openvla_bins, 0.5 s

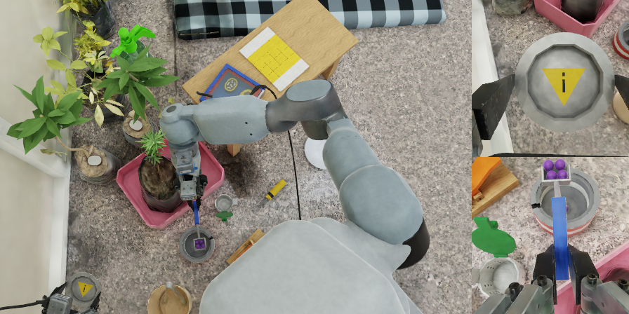R -115 149 1336, 8 78 62, -99 12 -2, 12. L -369 319 1120, 16 -41 90, 97 25 -6, 85. Camera 1436, 0 -25 -97

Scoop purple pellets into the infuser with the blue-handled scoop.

142 99 77 127 130 138 0 128 128 128 128 128 128 189
